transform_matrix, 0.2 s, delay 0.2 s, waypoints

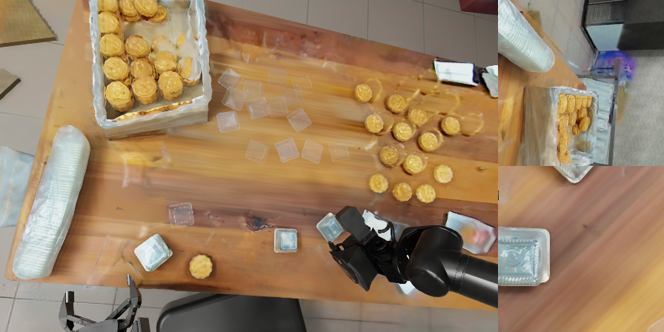R 308 -365 95, 24 -8 -97, 29 -94 15, 78. L 463 227 232, 96 -15 -25, -15 -99 2, 105. Camera 481 37 948, 12 -25 -96, -37 -91 19
right matrix: 0.925 0.292 0.242 0.308 0.320 -0.944 -0.084 -0.365 0.204 0.155 -0.967 0.095; gripper: 0.078
left matrix: 0.249 -0.147 0.957 0.463 -0.019 -0.989 -0.146 0.227 0.968 0.018 -0.250 0.232; gripper: 0.105

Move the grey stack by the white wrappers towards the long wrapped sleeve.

right matrix: 0.929 0.308 0.204 0.319 0.308 -0.951 0.033 -0.379 0.204 0.033 -0.978 0.061; gripper: 0.079
